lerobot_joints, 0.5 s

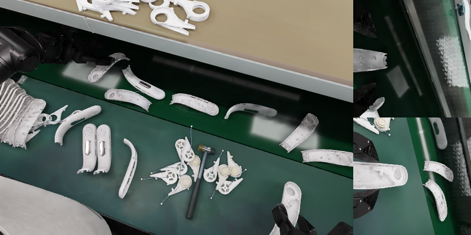R joints 43 -16 -52 -134 -40 62 16, 248 -516 100, 64 -9 -76, -23 -97 -8, 50. L joints -30 40 -29 -81 35 38 -17, 622 258 73, 66 -38 -64, -50 -87 -1, 85. Camera 146 -204 759, 38 13 -91, 33 -95 0
{"right_j1.pos": 43.0, "right_j2.pos": -16.2, "right_j3.pos": -52.5, "right_j4.pos": -133.8, "right_j5.pos": -39.8, "right_j6.pos": 62.3, "right_j7.pos": 15.5, "right_grip.pos": 54, "left_j1.pos": -29.6, "left_j2.pos": 40.3, "left_j3.pos": -29.3, "left_j4.pos": -81.3, "left_j5.pos": 35.3, "left_j6.pos": 38.1, "left_j7.pos": -16.7, "left_grip.pos": 92}

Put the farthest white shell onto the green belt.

{"right_j1.pos": 35.4, "right_j2.pos": -18.7, "right_j3.pos": -44.6, "right_j4.pos": -126.5, "right_j5.pos": -34.2, "right_j6.pos": 54.6, "right_j7.pos": 23.7, "right_grip.pos": 39, "left_j1.pos": -29.6, "left_j2.pos": 40.3, "left_j3.pos": -29.3, "left_j4.pos": -81.3, "left_j5.pos": 35.3, "left_j6.pos": 38.1, "left_j7.pos": -16.7, "left_grip.pos": 92}
